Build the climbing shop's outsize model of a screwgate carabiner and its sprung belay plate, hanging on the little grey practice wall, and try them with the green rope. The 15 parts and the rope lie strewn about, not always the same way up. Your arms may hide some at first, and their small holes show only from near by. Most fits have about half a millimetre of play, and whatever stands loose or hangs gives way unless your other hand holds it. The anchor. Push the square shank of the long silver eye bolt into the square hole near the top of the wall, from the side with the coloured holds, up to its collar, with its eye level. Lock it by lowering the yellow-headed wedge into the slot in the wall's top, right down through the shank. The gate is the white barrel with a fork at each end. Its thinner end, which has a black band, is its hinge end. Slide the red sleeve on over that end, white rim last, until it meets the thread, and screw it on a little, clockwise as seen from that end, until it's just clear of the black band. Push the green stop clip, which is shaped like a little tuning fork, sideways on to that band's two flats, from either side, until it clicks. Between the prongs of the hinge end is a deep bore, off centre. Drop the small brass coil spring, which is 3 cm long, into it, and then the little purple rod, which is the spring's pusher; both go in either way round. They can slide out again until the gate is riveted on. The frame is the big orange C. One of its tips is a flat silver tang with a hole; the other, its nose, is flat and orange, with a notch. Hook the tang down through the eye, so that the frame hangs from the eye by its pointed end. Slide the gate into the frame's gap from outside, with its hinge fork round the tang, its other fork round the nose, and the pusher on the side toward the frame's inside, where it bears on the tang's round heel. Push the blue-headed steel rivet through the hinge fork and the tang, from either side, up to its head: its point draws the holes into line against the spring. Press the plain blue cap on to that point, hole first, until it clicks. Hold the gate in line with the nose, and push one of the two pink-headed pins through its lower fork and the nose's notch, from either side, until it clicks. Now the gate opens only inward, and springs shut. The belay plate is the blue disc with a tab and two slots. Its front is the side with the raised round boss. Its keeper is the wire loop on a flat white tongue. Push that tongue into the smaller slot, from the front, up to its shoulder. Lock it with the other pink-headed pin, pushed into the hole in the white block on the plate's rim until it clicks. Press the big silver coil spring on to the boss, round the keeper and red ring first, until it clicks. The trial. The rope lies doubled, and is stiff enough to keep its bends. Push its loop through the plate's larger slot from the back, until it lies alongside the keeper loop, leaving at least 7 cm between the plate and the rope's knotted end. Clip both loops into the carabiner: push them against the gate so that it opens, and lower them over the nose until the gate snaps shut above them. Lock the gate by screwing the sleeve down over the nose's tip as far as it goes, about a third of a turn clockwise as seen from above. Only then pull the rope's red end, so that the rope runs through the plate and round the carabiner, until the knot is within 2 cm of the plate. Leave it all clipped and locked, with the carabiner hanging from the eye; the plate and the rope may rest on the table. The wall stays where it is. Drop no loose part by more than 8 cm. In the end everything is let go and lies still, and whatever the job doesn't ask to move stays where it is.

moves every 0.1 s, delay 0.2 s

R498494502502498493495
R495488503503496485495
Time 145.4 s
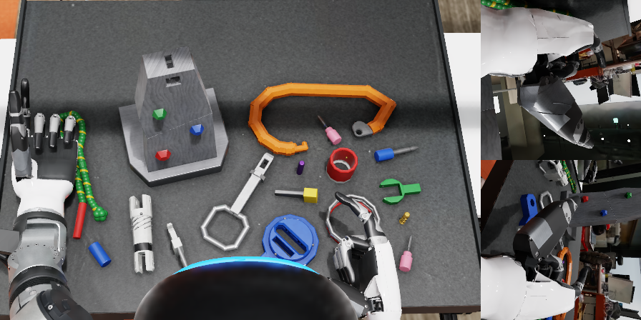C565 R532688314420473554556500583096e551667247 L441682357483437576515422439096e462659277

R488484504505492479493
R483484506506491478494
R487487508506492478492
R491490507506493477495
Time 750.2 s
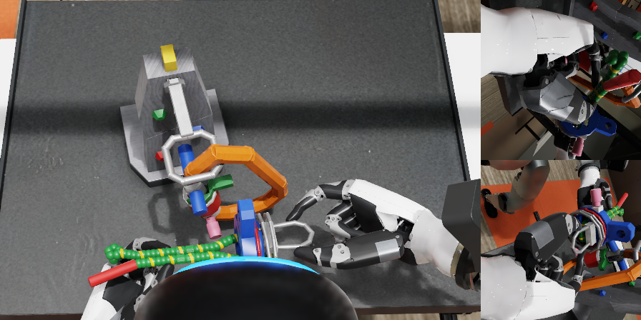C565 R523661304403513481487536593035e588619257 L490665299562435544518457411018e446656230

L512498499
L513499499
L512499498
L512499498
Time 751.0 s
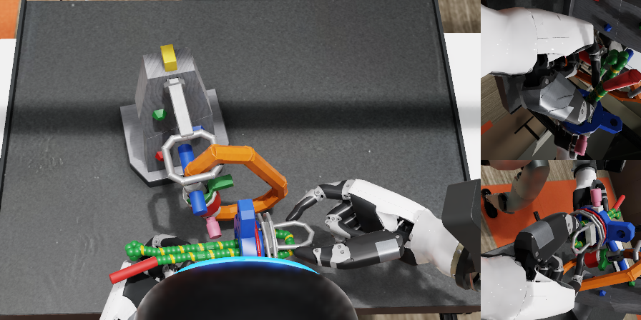C565 R523661304403513481487536593035e588619257 L495665300562434543517458411018e448659230

L511499498
L510499498
L510499498
L510499498
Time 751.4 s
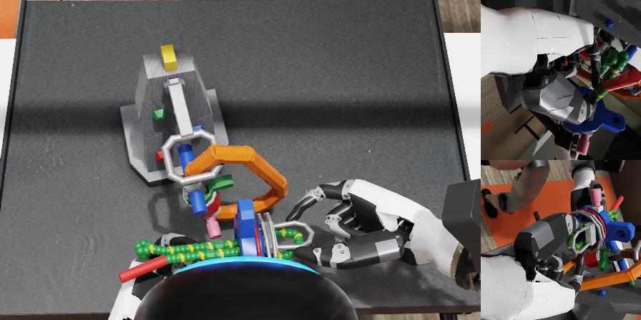C565 R523661304403513481487536593035e588619257 L498665300562434543517458411018e450659230

L509499498
L507499498
L506499497
L505499497
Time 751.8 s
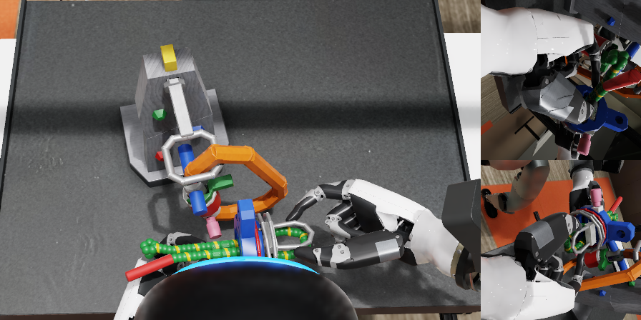C565 R523661304403513481487536593035e588619257 L499665300562434543518458411018e450660231

L505499497
L505499498
L505498498
L505498497
L505498497
L505498497
L505498497
L505498497
L504498498
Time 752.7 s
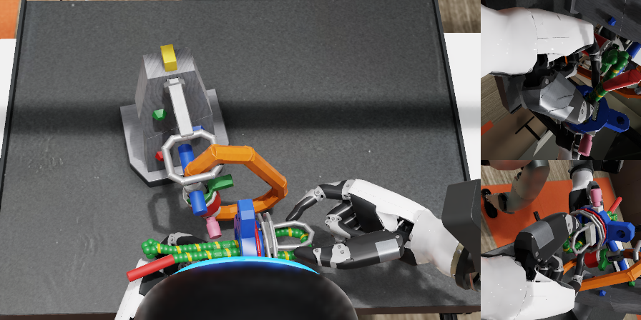C565 R523661304403513481487536593035e588619257 L499665300562435543517458411018e450660231

L502498499
L501498500
hold
hold
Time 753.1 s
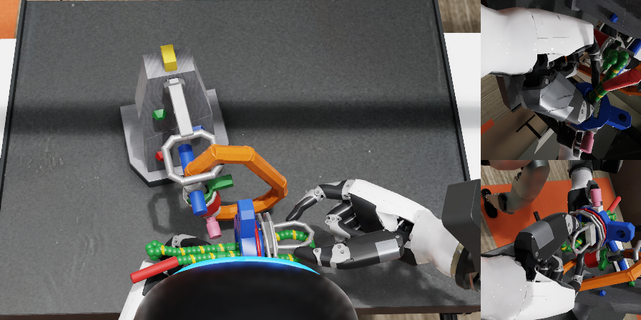C565 R523661304403513481487536593035e588619257 L500665300562434543516458411018e451660231

hold
L501499500500500499514
L501499500500500500506
hold
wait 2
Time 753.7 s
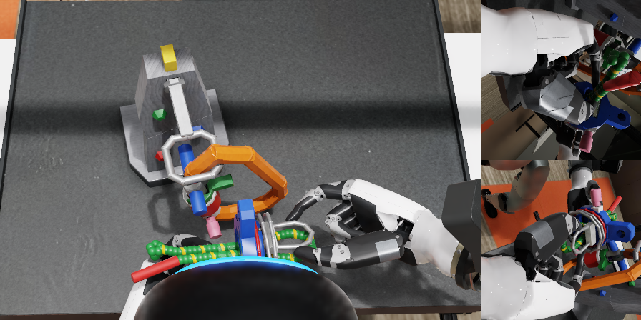C565 R523661304403513481487536593035e588619257 L500665300562434543516457411019e451660231

hold
L500500499500500500514
L500500499500500500514
L500500500500500500509
